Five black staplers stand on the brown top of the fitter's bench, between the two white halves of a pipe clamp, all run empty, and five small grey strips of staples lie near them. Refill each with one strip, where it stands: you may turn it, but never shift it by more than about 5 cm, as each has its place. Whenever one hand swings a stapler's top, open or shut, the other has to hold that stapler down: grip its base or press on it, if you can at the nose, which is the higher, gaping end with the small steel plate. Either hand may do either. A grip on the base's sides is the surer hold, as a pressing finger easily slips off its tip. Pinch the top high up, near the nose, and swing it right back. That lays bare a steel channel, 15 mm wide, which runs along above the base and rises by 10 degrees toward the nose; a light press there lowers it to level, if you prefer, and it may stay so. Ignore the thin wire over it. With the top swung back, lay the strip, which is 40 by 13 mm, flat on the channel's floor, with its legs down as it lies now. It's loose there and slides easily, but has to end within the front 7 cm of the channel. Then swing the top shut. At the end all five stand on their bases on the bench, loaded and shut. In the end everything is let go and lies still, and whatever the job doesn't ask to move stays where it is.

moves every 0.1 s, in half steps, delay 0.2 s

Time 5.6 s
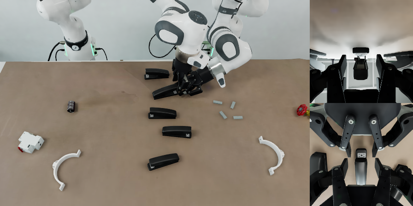C555 R525711418489599498527501404058e433597468 L525719418417551477526500404054e592584489

R494510499500502500488 L491514497501500494491
R494508499 L494514499
R494506499 L497512499
R494504499 L500510500
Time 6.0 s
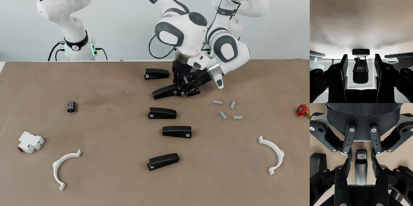C555 R525713418489599498528501404045e434598468 L523720417417551478526501404045e591585487

R494504499 L500508500
R494504499 L500506500
R493502500 L498504501
R493502500
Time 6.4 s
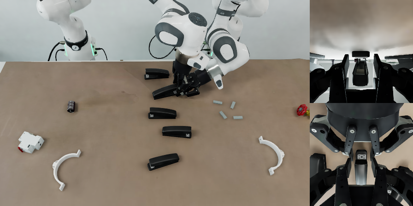C555 R525713418490599498527501404044e434598468 L523721417417552478526500403045e590585487

R496500501
hold
hold
R498496501
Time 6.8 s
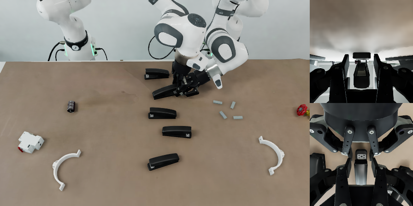C555 R524714418489599498527501404044e434598467 L522721418418553478526500403045e590585487

R498496501
R498496501
R498496501
R498496501
R498496501
hold
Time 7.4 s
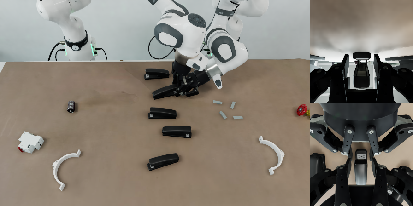C555 R524713418490599498527501404044e434598468 L523721418418553478526500403045e590585487

hold
hold
R498500501500500500460 L501498502501498502460
R498500501500500500460 L501498502501500502460
R500502500500500500460 L499498503501500502460
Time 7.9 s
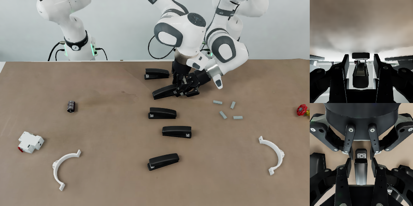C555 R524713418490599498527501404044e433598468 L523721417418553478526500404044e590585487

R501502502500500500473 L499498503501500502471
R501502502500500500473 L501498502501500502471
R501502502500500500473 L501498502500500500471
hold
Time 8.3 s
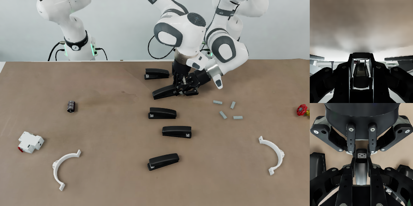C555 R524713418490599497527500404026e433597468 L523721417418553477527500404029e590585487

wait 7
R498490501503500491490
R498480501506500480490
R493464500510500465490
R487448499515500454490
R479438497518498447490
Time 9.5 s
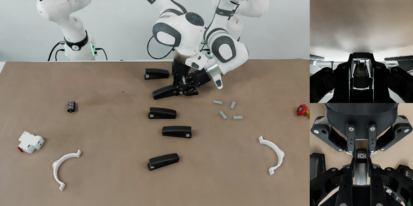C555 R524712418495600498526499403026e430595469 L523721417418553477527500404029e590585487

R473436496517498446490
R466436496516498444490 L498500504
R463438495514498445490 L498500504
R451436491508498461490
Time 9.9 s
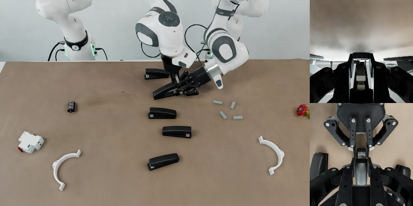C555 R522706417519598506526501403026e422590473 L523721417418553477528501404029e590585487

R444436487504498476490
R434438483500498488490
R425442477500496493490 L506502498
R415450477501496494490 L507506500
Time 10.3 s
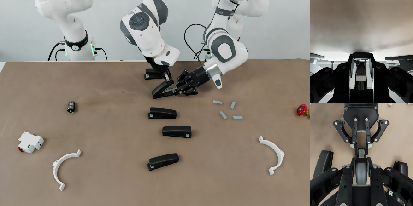C555 R517700416537592510525501403027e415585480 L522721417418553478527501404029e590585487

R409458474502494496490 L507506500
R406470473501494497490 L507506500
R403480473501494497490 L506506501
R407494475502494496490 L506504501
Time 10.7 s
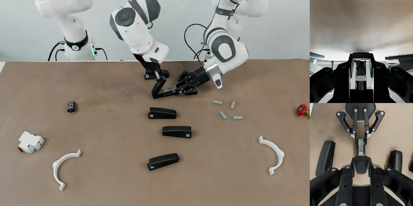C555 R505694413538592510525500403027e411583487 L522720417418553478527501404029e590585487

R408502476502494496490
R414510478501494494490
R418518477501494494490
R425526480501494494490
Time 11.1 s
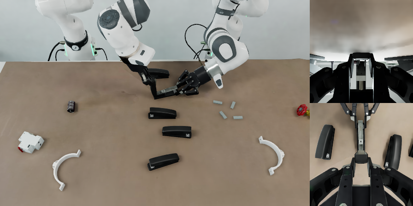C555 R493696409537592510525500403027e408582490 L523721418418553477527500404029e590585487

R429534479501494494490
R437542481500494493490
R446544480500496493490
R464534481500496493490
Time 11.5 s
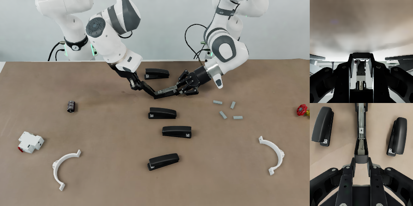C555 R483701408537592511525501403027e407582490 L523721418418553478526499403029e590585487

R474536481500496493490 L502502496
R481534482500494493490 L504502495
R484536482498494494490 L504500495
R488534482498494494490 L503500493
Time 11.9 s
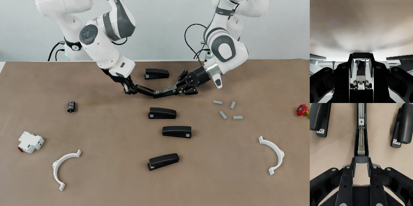C555 R478707407537592511525501403026e407582488 L522721418418553478526499403029e590585487

R492524484500496493490 L503500493
R497522485500496493490 L503500493
R500520486500496493490 L503500493
R503522486500496493490 L503500493
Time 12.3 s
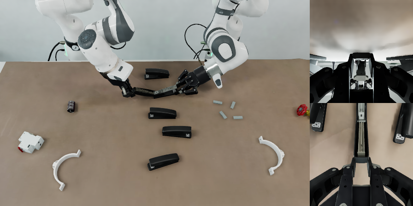C555 R475711407536593510525501403026e407583485 L523721418418553478526499403029e590585487

R503520486500494493490 L501500494
R502522489500494493490 L501500494
R502522489500494493490 L499500496
R503518491502494492540 L499500496
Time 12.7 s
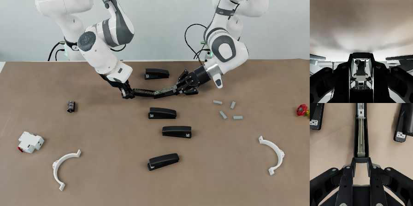C555 R475713406536593510525501403026e408583484 L523721418418553478526500403029e590585487

R505514492503496493540 L499500496
R505510492503496493540
R508506490500496493530
R511500488500494493518 L491500504
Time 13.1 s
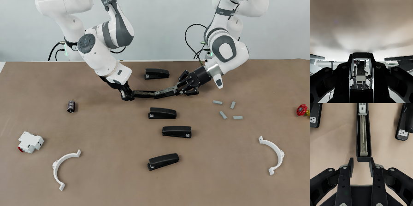C555 R474716406536593510525501403048e408583483 L524721417419553477528501404029e590585487

R513496487499494491506 L487498506
R513496487500496493500 L487498506
R513496487500496493500 L487498506
R512498490 L487498506
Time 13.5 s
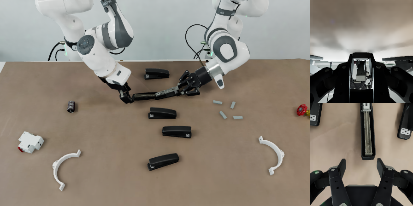C555 R474716406537592510526500403065e408583482 L524721417419553476528501404029e591585487

R511498495 L489498505
R507498500 L492498503
R505498504 L496500501
R502498506
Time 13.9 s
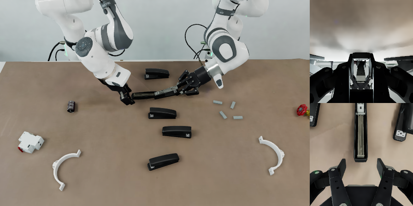C555 R475716404539591510527499404065e408584480 L523721418418553477527500404029e590585487

R502496506
R499498506
R498498504
R498498501
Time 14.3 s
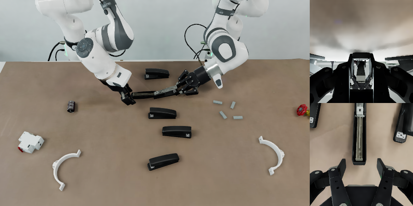C555 R476716405539591511527500404065e408584480 L523721418418553478527500404029e590585487

R498498501
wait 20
L500500500499500503529
L500500500499500503529
L511494502501500502529
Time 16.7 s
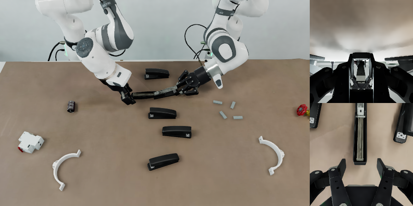C555 R476716405539591511527500404065e408584480 L523721417418553477527500404029e590585487

L522490507500500500521
L546472515500500500509
L567454526
L570422531
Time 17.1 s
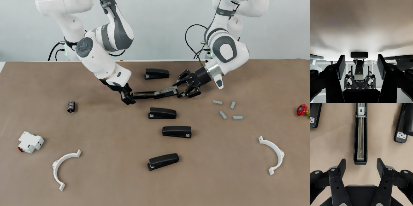C555 R475716405539591511527500404065e408584480 L524721416418553477527500404058e591584489

L569392532502500499500
L570386526500504486500
L574392518497508471500
L590424503496512450495
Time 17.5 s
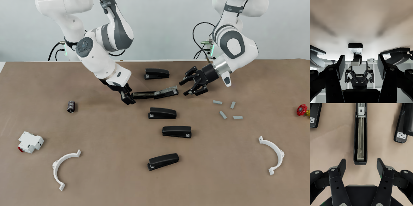C555 R475716405539591511527500404065e408584480 L532711417418554480524500403058e595583499

L602454488494516439495
L607480480496520431492
L606496469497522430500
L602506459500524431494
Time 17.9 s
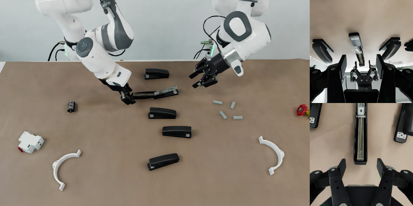C555 R475716405539591511527500404065e408584480 L544702416433573487511493401053e599582514

L601512453500526431500
L594528453504526437495
L589544456509526441500
L573562462513520454500
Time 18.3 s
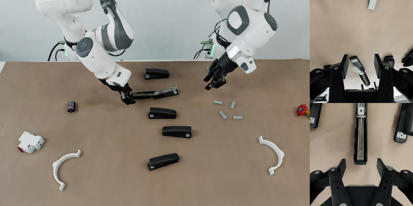C555 R475716405539591511527500404065e408584480 L559702411461592494492490401047e596582514

L564574466512516463500
L546576472510510475500
L537570476507506481500
L525554479503502486500
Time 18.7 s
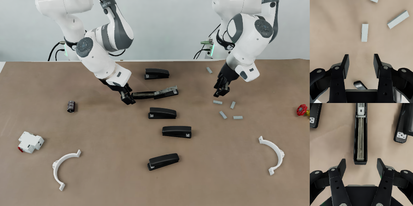C555 R475716405539591511527500404065e408584480 L568711407480598502479498402045e594582504

L518538484501498490500
L513518487497498492500
L511506488497496492500
L511500491497496492500
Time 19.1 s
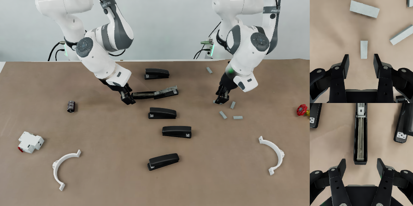C555 R475716405539591511527500404065e408584480 L570719405483598505477501403045e594583496

L511498491496496493500
L509498492497496495500
L509498492497496495500
L508500495
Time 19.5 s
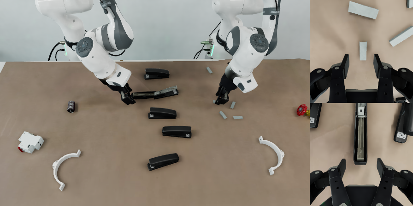C555 R475716405539591511527500404065e408584480 L570719405484599504477501403045e594583495

L505498497
hold
hold
hold
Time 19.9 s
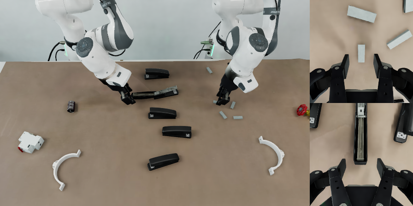C555 R475716405539591511527500404065e408584480 L571719404486599503479500402045e594583495

L501504502
L501510502
L501514502
L501518502
L499522503
L501526504
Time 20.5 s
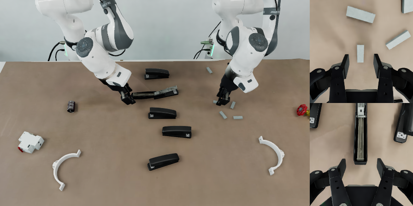C555 R475716405539591511527500404065e408584480 L571719404486599502479499402045e594583494

L501526504
L502526506
L502526506
L502524506
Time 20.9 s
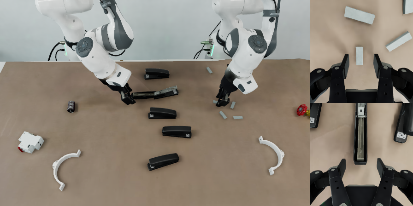C555 R475716405539591511527500404065e408584480 L571721403486599503479499402045e594583493

L500524507
L500524507
L501524509
L503524508
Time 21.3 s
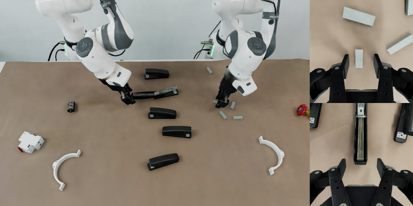C555 R475716405539591511527500404065e408584480 L571723403486599503479500402045e594583491

L500500500
hold
hold
hold
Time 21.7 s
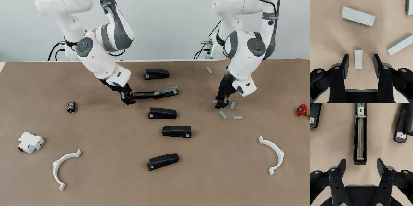C555 R475716405539591511527500404065e408584480 L571723403486599503479500402045e594584491

L500498500
hold
L500498500500500500460
L499498503500500500460
L499498503500498500460
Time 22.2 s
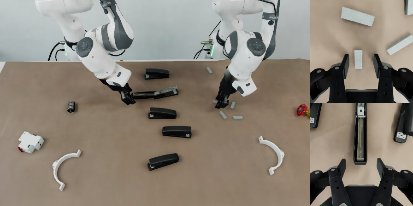C555 R475716405539591511527500404065e408584480 L571723403486599502479499402043e594584491

L501500504500500500473
L501502504500500500488
L501502504500500500489
L501502504500500500489
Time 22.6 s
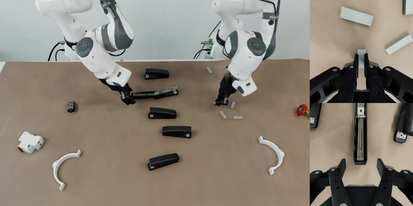C555 R475716405539591511527500404065e408584480 L571723402486599502479499402011e594583491

L501502504500500500489
L501502504
L501502504
L501502504
L501502504
L496488505
L492476505500502500490
L481442508500510500490
L469408511499516498490
L448384512495542496490
L432374513492566491490
L422396515491590489490
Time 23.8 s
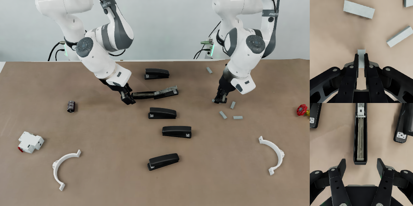C555 R475716405539591511527500404065e408584480 L568716404487599504473500404011e594583496

L417422516492604488490
L419452512495610489490
L423472510500614488490
L423482507502614489490
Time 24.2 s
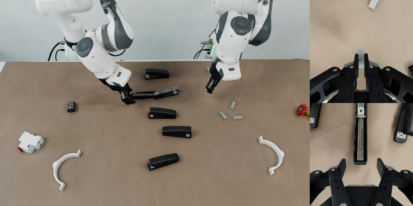C555 R475716405539591511527500404065e408584480 L557704408495600503432499426011e592582505

L421488507507614488490
L418492503510614489490
L415494501512616490490
L413496499517616489490
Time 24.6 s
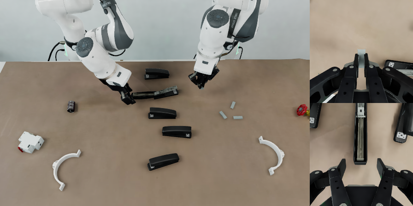C555 R475716405539591511527500404065e408584480 L548702411503600504405504468011e591582505

L413496499518616488490
L412496500521614489490
L412494500524614489490
L415494501525610491490
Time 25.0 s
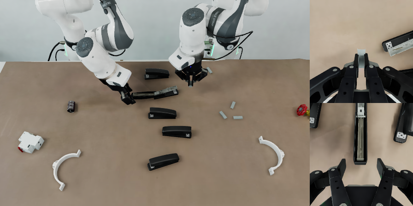C555 R475716405539591511527500404065e408584480 L536702413514599505406512532011e589583498

L416494500528606491490
L423498500526596492490
L427500498526588492490
L436508497524574494490
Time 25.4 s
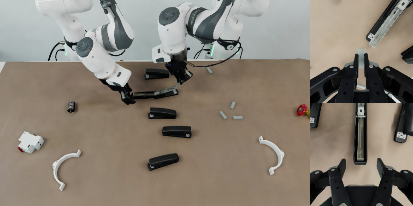C555 R475716405539591511527500404065e408584480 L526701416523597505437510577011e585585491

L443514497523564495490
L455528494519546497490
L467538490513532498490
L476540489510520501490
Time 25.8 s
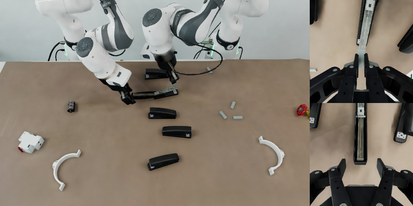C555 R475716405539591511527500404065e408584480 L519704417528596506465504594011e582587485

L481538489507512500490
L480530487504508502490
L478524485502508503490
L477518486502506503490
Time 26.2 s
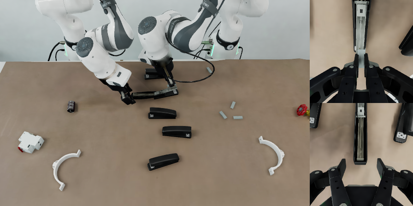C555 R475716405539591511527500404065e408584480 L519710418530595508471501596011e580589480

L477514486501506504490
L480508487501504504490
L480504487501504504490
L480502487
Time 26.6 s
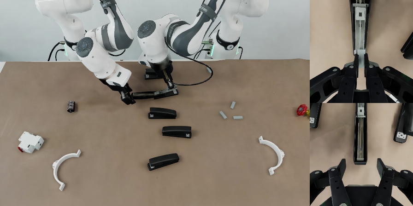C555 R475716405539591511527500404065e408584480 L519712417530595508472501596011e580590478

L480502487
L480502487
L482502488
L487502492
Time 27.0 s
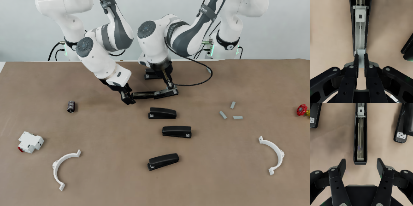C555 R475716405539591511527500404065e408584480 L518712417530595508472501596011e579590478

L491502494
L496500498
hold
hold
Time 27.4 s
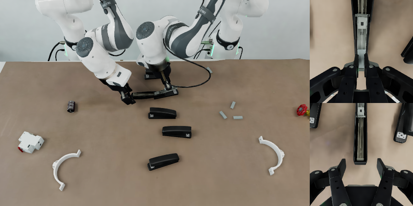C555 R475716405539591511527500404065e408584480 L516713416529595508473500596011e579591476

L504498502
L504498502
L504498502
L504498502
L504498502
L504498502
L504498502
L504498502
L504498502
L504498502
L504498502
L504498502
L504498502
L504498502
L504498502500500500520
L504498502500500500520
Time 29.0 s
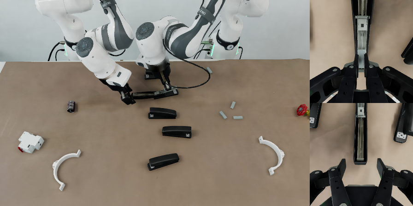C555 R475716405539591511527500404065e408584480 L516713415529596508473500596011e579591476

L504498502500500500520
L504498502500500500509
L504498502
hold
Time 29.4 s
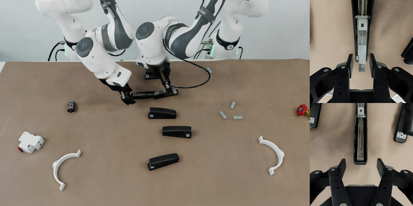C555 R475716405539591511527500404065e408584480 L516713415529596508473500596031e579591476

hold
hold
hold
hold
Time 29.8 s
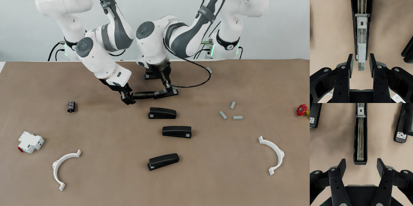C555 R475716405539591511527500404065e408584480 L516712416529595508474500596031e579590477

hold
L500490500
L500478500
L504462502494482506505
L507450503489466512505
L516452506483442521508
L524462508477424527500
L530478509476412533506
